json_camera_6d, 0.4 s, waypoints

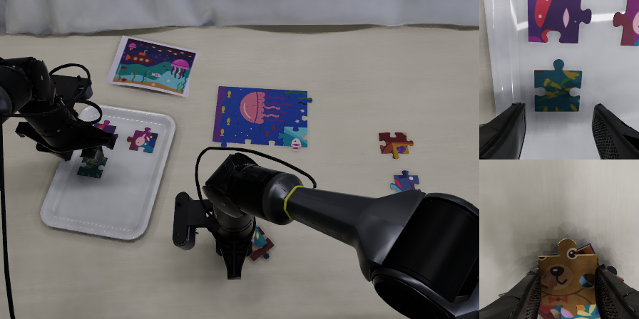R -10 133 751, -1 46 89, 0 -89 46, 39. L -280 -10 794, 7 44 90, 98 13 -14, 53. Camera 754, 0 -47 -88
{"right": {"position": [-0.010, 0.133, 0.751], "rotation": [-1.000, -0.006, -0.007, 0.002, -0.886, 0.464], "gripper": 0.039}, "left": {"position": [-0.280, -0.010, 0.794], "rotation": [0.181, -0.888, 0.422, 0.981, 0.134, -0.140], "gripper": 0.053}}

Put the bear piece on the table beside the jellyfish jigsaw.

{"right": {"position": [-0.010, 0.126, 0.739], "rotation": [-1.000, -0.009, -0.003, 0.007, -0.887, 0.461], "gripper": 0.033}, "left": {"position": [-0.280, -0.010, 0.795], "rotation": [0.175, -0.887, 0.427, 0.983, 0.131, -0.132], "gripper": 0.053}}
